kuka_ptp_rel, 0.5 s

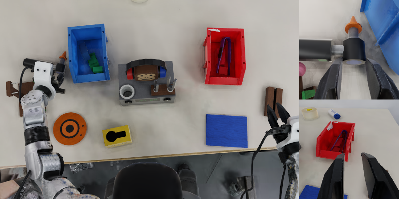R joints 22 -55 -52 -18 64 32 28, 258 -328 181, 95 16 -26, 17 -99 -2, 20. L joints -52 50 -12 47 -32 30 -28, 421 290 35, 77 -16 -62, -19 -98 2, 28. Camera 89 -1 922, 26 0 -97, -2 -100 0

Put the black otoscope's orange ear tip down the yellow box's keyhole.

L: PTP_REL {A1 0.04, A2 2.96, A3 1.19, A4 -6.50, A5 -2.11, A6 6.38, A7 1.18}
L: GRIP(13.6)
